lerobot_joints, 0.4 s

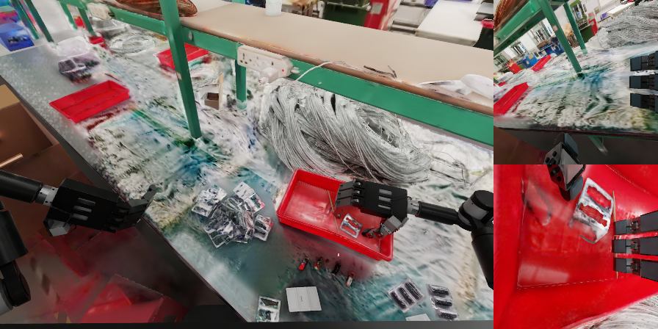R joints 102 -47 -66 -55 -69 -88 73, 467 -382 26, 9 -5 -99, -85 -52 -5, 80, tips -111 -52 139, -135 -143 138, -109 -163 137, -85 -182 130. L joints -86 -55 -149 113 -93 -132 -48, 464 420 197, 89 31 -35, 31 -95 -5, 114, tips -111 41 144, -161 174 130, -136 197 129, -109 215 122. Torso joints 28. Base. Camera 41 -2 768, 70 1 -72, 0 -100 -1
{"right_j1.pos": 102.2, "right_j2.pos": -47.3, "right_j3.pos": -66.4, "right_j4.pos": -55.0, "right_j5.pos": -68.7, "right_j6.pos": -88.5, "right_j7.pos": 73.3, "right_grip.pos": 70, "right_thumb_x.pos": -111.4, "right_thumb_y.pos": -51.7, "right_thumb_z.pos": 139.2, "right_index_x.pos": -134.8, "right_index_y.pos": -143.3, "right_index_z.pos": 137.8, "right_middle_x.pos": -109.4, "right_middle_y.pos": -162.8, "right_middle_z.pos": 137.2, "right_ring_x.pos": -84.6, "right_ring_y.pos": -181.7, "right_ring_z.pos": 129.7, "left_j1.pos": -86.5, "left_j2.pos": -54.5, "left_j3.pos": -149.1, "left_j4.pos": 113.1, "left_j5.pos": -93.4, "left_j6.pos": -131.6, "left_j7.pos": -48.3, "left_grip.pos": 100, "left_thumb_x.pos": -111.5, "left_thumb_y.pos": 41.5, "left_thumb_z.pos": 144.0, "left_index_x.pos": -160.9, "left_index_y.pos": 174.3, "left_index_z.pos": 129.8, "left_middle_x.pos": -136.2, "left_middle_y.pos": 197.1, "left_middle_z.pos": 129.2, "left_ring_x.pos": -108.7, "left_ring_y.pos": 214.7, "left_ring_z.pos": 121.7, "t1.pos": 28.1, "forward.pos": 0.0, "left.pos": 0.0, "turn_left.pos": 0.0}

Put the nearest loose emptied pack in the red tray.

{"right_j1.pos": 101.6, "right_j2.pos": -47.1, "right_j3.pos": -66.0, "right_j4.pos": -57.1, "right_j5.pos": -68.5, "right_j6.pos": -88.0, "right_j7.pos": 75.2, "right_grip.pos": 70, "right_thumb_x.pos": -111.4, "right_thumb_y.pos": -51.7, "right_thumb_z.pos": 139.2, "right_index_x.pos": -134.8, "right_index_y.pos": -143.3, "right_index_z.pos": 137.8, "right_middle_x.pos": -109.4, "right_middle_y.pos": -162.8, "right_middle_z.pos": 137.2, "right_ring_x.pos": -84.6, "right_ring_y.pos": -181.7, "right_ring_z.pos": 129.7, "left_j1.pos": -86.5, "left_j2.pos": -54.5, "left_j3.pos": -149.1, "left_j4.pos": 113.1, "left_j5.pos": -93.4, "left_j6.pos": -131.6, "left_j7.pos": -48.3, "left_grip.pos": 100, "left_thumb_x.pos": -111.5, "left_thumb_y.pos": 41.5, "left_thumb_z.pos": 144.0, "left_index_x.pos": -160.5, "left_index_y.pos": 173.9, "left_index_z.pos": 130.0, "left_middle_x.pos": -136.2, "left_middle_y.pos": 197.0, "left_middle_z.pos": 129.2, "left_ring_x.pos": -108.7, "left_ring_y.pos": 214.7, "left_ring_z.pos": 121.7, "t1.pos": 28.1, "forward.pos": 0.0, "left.pos": 0.0, "turn_left.pos": 0.0}
